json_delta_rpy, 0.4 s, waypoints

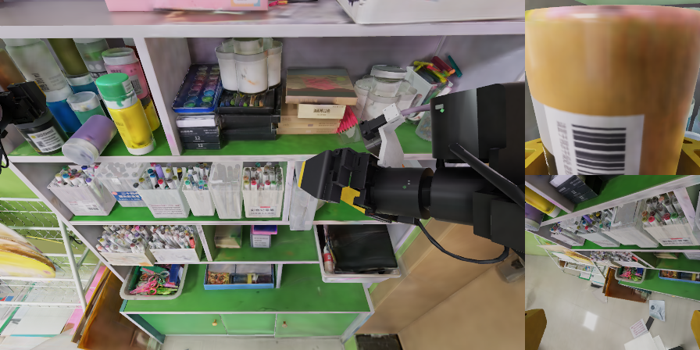R 322 -88 355, 58 62 -52, 25 -75 -61, 94. L 550 530 410, 96 26 7, 26 -97 2, 62. Camera 72 8 617, 73 0 -69, 0 -100 -1

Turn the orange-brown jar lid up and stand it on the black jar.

{"right": {"position": {"x": 1.4, "y": 6.0, "z": -0.5}, "rotation": {"roll": 1.4, "pitch": 0.2, "yaw": 0.9}}, "left": {"position": {"x": -4.7, "y": 0.1, "z": 13.1}, "rotation": {"roll": 0.0, "pitch": 0.6, "yaw": 0.5}, "grip": 0.53}}
